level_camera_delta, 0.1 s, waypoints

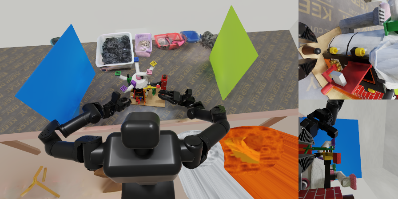R 65 1002 610, -94 -32 9, 10 1 100, 17. L -177 1119 620, 50 58 64, 80 -2 -61, 30. Camera 1178, -1 87 49, 100 1 0

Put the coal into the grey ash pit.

R500500500500501500501 L502503502500500501501
